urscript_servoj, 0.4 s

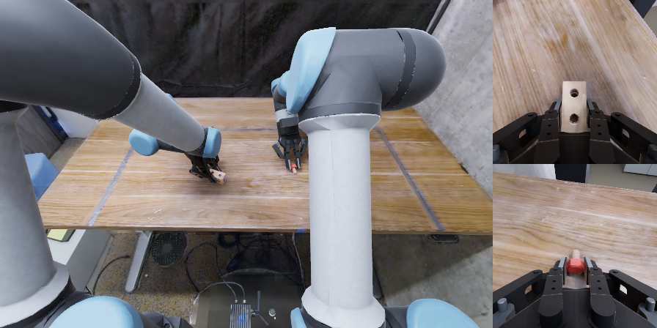R joints -178 -44 75 -76 -97 172, 537 -130 24, -70 -15 -70, -21 98 1, 23. L joints -193 -64 118 -138 -120 101, 487 147 23, -19 -46 -87, -92 39 0, 28. Camera -39 28 630, 69 1 -72, 1 -100 -1
servoj([-3.1139, -0.7642, 1.3032, -1.3250, -1.6977, 3.0099]) # right
rq_move(185) # right
servoj([-3.3744, -1.1208, 2.0532, -2.4059, -2.0885, 1.7631]) # left
rq_move(171) # left

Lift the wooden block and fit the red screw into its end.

servoj([-3.1022, -0.8116, 1.3072, -1.3152, -1.7216, 2.9710]) # right
rq_move(255) # right
servoj([-3.3755, -1.1445, 2.0477, -2.3789, -2.0901, 1.7595]) # left
rq_move(255) # left
